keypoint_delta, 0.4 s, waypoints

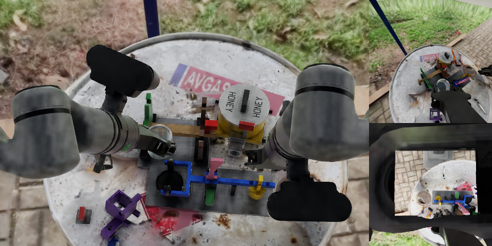R 139 689 323, 1 97 25, -100 0 5, 17. L -49 680 371, 28 86 42, 83 0 -55, 46. Camera 846, 0 86 51, 100 0 0

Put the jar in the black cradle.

R500500500505501499496501500 L513540470466499525542499475
